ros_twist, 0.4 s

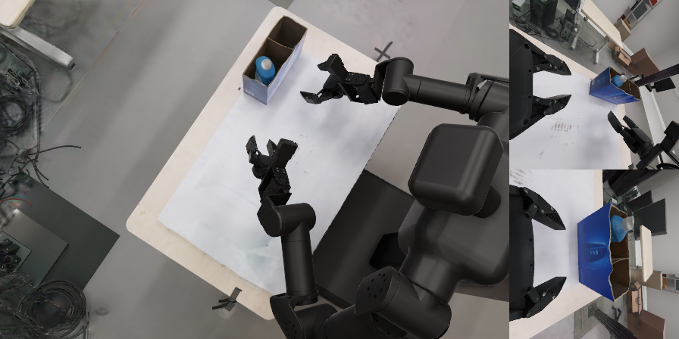R 453 -294 78, 74 1 -67, 0 -100 -2, 108. L 459 -6 152, 52 -57 -64, -85 -38 -37, 51. Camera 298 303 1442, 10 -17 -98, -85 -53 1

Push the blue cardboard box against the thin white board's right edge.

right_twist: {linear: {x: -0.069, y: 0.001, z: 0.119}, angular: {x: 0.00, y: -0.01, z: 0.00}}
right_gripper: {position: 0.108}
left_twist: {linear: {x: 0.000, y: 0.000, z: 0.000}, angular: {x: 0.00, y: 0.00, z: 0.00}}
left_gripper: {position: 0.051}
